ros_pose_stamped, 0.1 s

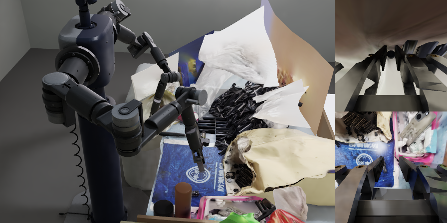R 511 -325 221, 26 0 -97, 1 -100 0, 36. L 191 391 -115, -27 5 -96, 0 -100 -5, 17. Camera 502 -1497 1273, -9 82 -56, 99 11 0
right_pose: {position: {x: 0.5107, y: -0.3246, z: 0.2209}, orientation: {x: 0.992, y: 0.004, z: 0.129, w: 0.001}}
right_gripper: {position: 0.0356}
left_pose: {position: {x: 0.1909, y: 0.3913, z: -0.1152}, orientation: {x: -0.990, y: -0.002, z: 0.138, w: 0.025}}
left_gripper: {position: 0.0172}

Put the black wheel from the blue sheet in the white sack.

right_pose: {position: {x: 0.5107, y: -0.3247, z: 0.2210}, orientation: {x: 0.992, y: 0.004, z: 0.129, w: 0.002}}
right_gripper: {position: 0.0384}
left_pose: {position: {x: 0.1909, y: 0.3913, z: -0.1152}, orientation: {x: -0.990, y: -0.002, z: 0.138, w: 0.024}}
left_gripper: {position: 0.0272}
